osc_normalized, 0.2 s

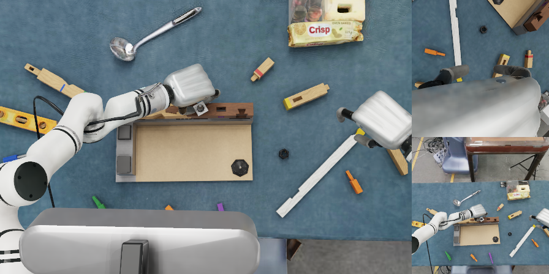R 388 -353 216, -2 28 -96, 72 67 19, 41, tips 3 95 122, -9 131 148, -17 78 93, -35 75 87, -51 83 81. L 462 -25 111, -28 -19 -94, 52 -85 1, 27, tips -2 90 119, 19 116 149, 18 80 75, 34 84 73, 51 87 68. Camera 226 -42 1136, 15 0 -99, 0 -100 0

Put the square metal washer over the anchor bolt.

[0.000, 0.000, 0.000, 0.000, 0.000, 0.000, 0.12, 0.000, 0.000, 0.000, 0.000, 0.000, 0.000, 0.000, 0.000, 0.000, 0.000, 0.000, 0.000, 0.000, 0.000, 0.000, -0.006, 0.011, 0.010, 0.002, -0.001, -0.002, 1.00, 0.000, 0.000, 0.000, 0.000, 0.000, 0.000, 0.000, 0.000, 0.000, 0.000, 0.000, 0.000, 0.000, 0.000, 0.000]
